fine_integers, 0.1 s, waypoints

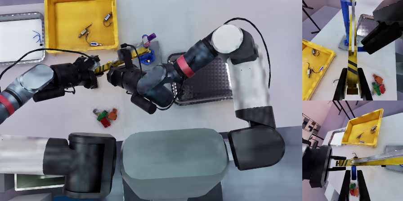R 297 175 245, 49 59 -65, 30 -81 -51, 11. L 306 238 217, 25 -66 -70, -93 -36 0, 20. Camera 64 52 1138, 11 -1 -99, -8 -100 0
29659,17462,24505,-23973,-1733,-7711,1124,30564,23843,21664,21080,-14472,8773,1996

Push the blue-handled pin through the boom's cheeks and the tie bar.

29873,17647,24505,-23979,-1740,-7677,0,30566,23876,21629,20998,-14562,8731,0
